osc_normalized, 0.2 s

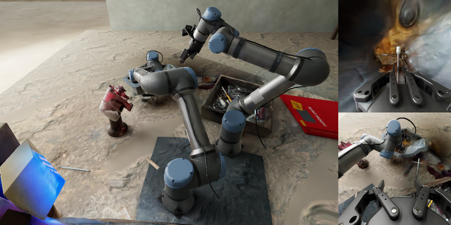R 380 -270 409, 47 2 -88, 2 -100 -1, 88. L 736 -304 84, 30 -18 -94, -50 -86 0, 23. Camera -307 589 892, 55 -56 -62, -72 -69 -1

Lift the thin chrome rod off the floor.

[0.000, 0.000, 0.000, 0.000, 0.000, 0.000, -1.00, 0.022, 0.017, 0.060, 0.000, 0.000, 0.000, 0.45]
